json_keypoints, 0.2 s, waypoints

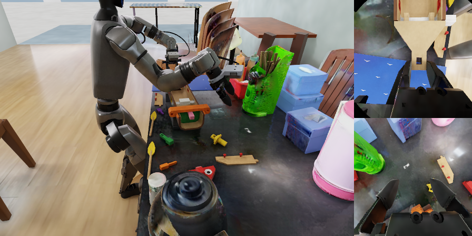R 331 -313 154, 50 -34 -80, -67 -73 -11, 64. L 280 118 93, -11 -48 -87, -97 22 0, 28. Camera -124 -886 519, 33 78 -54, 92 -39 0
{"right": {"points": [271.1, -271.9, 249.9, 358.9, -282.3, 158.6, 302.3, -343.5, 149.6]}, "left": {"points": [292.9, 175.5, 197.5, 256.1, 123.7, 92.9, 302.9, 113.0, 92.7]}}

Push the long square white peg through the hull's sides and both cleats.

{"right": {"points": [268.1, -277.4, 229.2, 345.3, -283.8, 128.4, 287.1, -344.5, 122.9]}, "left": {"points": [294.4, 175.6, 200.8, 273.0, 121.0, 95.6, 292.5, 116.8, 95.7]}}
